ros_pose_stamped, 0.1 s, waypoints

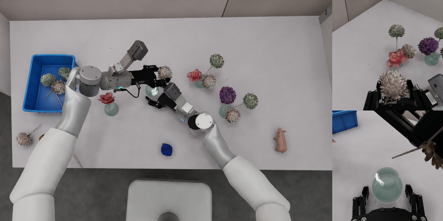R 603 20 23, 64 69 -34, 74 -68 0, 70. L 623 -19 147, 26 -84 -47, -88 -41 24, 47. Camera 295 -15 895, 25 -1 -97, -4 -100 0
right_pose: {position: {x: 0.6028, y: 0.0204, z: 0.0234}, orientation: {x: -0.750, y: -0.331, z: -0.525, w: 0.230}}
right_gripper: {position: 0.0700}
left_pose: {position: {x: 0.6229, y: -0.0189, z: 0.1467}, orientation: {x: 0.755, y: -0.408, z: 0.368, w: 0.358}}
left_gripper: {position: 0.0467}

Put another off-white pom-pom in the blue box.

right_pose: {position: {x: 0.6030, y: 0.0202, z: 0.0234}, orientation: {x: -0.750, y: -0.332, z: -0.525, w: 0.230}}
right_gripper: {position: 0.0724}
left_pose: {position: {x: 0.6241, y: 0.0111, z: 0.1567}, orientation: {x: 0.750, y: -0.408, z: 0.373, w: 0.363}}
left_gripper: {position: 0.0184}
